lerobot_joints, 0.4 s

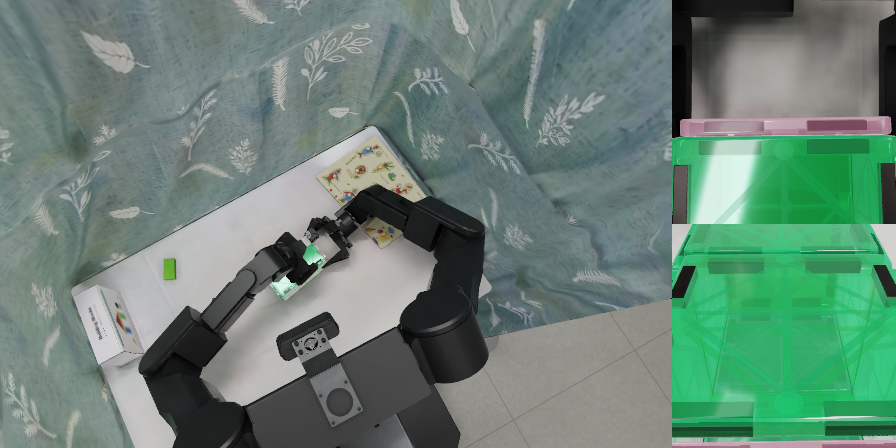R joints -31 33 52 -69 6 68 -40, 334 -100 48, -21 94 -25, 98 22 0, 89. L joints 35 -18 -67 100 41 -9 -67, 327 -70 95, 11 -50 -86, -98 -21 0, 77. Camera 35 -16 1291, 26 -13 -96, -45 -89 0
{"right_j1.pos": -30.7, "right_j2.pos": 33.3, "right_j3.pos": 52.0, "right_j4.pos": -69.0, "right_j5.pos": 6.0, "right_j6.pos": 67.7, "right_j7.pos": -40.5, "right_grip.pos": 89, "left_j1.pos": 35.4, "left_j2.pos": -17.6, "left_j3.pos": -67.4, "left_j4.pos": 100.4, "left_j5.pos": 40.5, "left_j6.pos": -9.3, "left_j7.pos": -67.1, "left_grip.pos": 77}

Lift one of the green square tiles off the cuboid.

{"right_j1.pos": -30.5, "right_j2.pos": 33.3, "right_j3.pos": 51.7, "right_j4.pos": -69.2, "right_j5.pos": 6.0, "right_j6.pos": 67.6, "right_j7.pos": -40.3, "right_grip.pos": 82, "left_j1.pos": 35.2, "left_j2.pos": -17.8, "left_j3.pos": -67.4, "left_j4.pos": 100.3, "left_j5.pos": 40.4, "left_j6.pos": -9.5, "left_j7.pos": -66.8, "left_grip.pos": 74}
